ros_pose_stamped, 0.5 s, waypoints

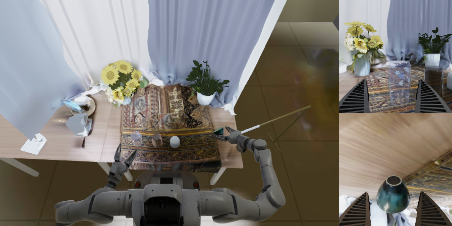R 555 -390 45, 64 49 -60, -58 81 5, 109. L 415 252 84, 95 -31 4, -31 -95 -1, 109. Camera -129 -27 1365, 54 0 -84, 0 -100 0
right_pose: {position: {x: 0.5555, y: -0.3899, z: 0.0446}, orientation: {x: -0.263, y: 0.854, z: 0.157, w: 0.420}}
right_gripper: {position: 0.1086}
left_pose: {position: {x: 0.4146, y: 0.2524, z: 0.0842}, orientation: {x: 0.683, y: -0.112, z: 0.714, w: 0.110}}
left_gripper: {position: 0.1086}

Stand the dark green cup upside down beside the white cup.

right_pose: {position: {x: 0.5656, y: -0.3850, z: 0.0249}, orientation: {x: -0.261, y: 0.853, z: 0.157, w: 0.423}}
right_gripper: {position: 0.1101}
left_gripper: {position: 0.1102}
